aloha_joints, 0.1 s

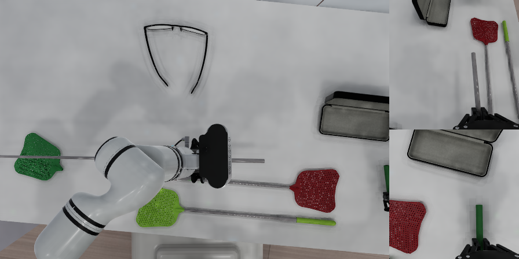R joints 13 81 -99 -70 -125 -79 168, 260 -438 30, 1 1 -100, 15 -99 -1, 11. L joints -69 -111 116 42 107 73 -127, 348 -15 87, -11 -35 -93, -99 1 11, 9. Camera 454 -5 860, -5 2 -100, 1 -100 -2
[-1.196, -1.942, 2.017, 0.732, 1.863, 1.280, -2.211, 0.14, 0.222, 1.422, -1.720, -1.214, -2.176, -1.377, 2.925, 0.18]

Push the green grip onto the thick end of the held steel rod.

[-1.196, -1.942, 2.017, 0.732, 1.863, 1.280, -2.211, 0.00, 0.189, 1.400, -1.733, -1.373, -2.180, -1.394, 2.905, 0.00]
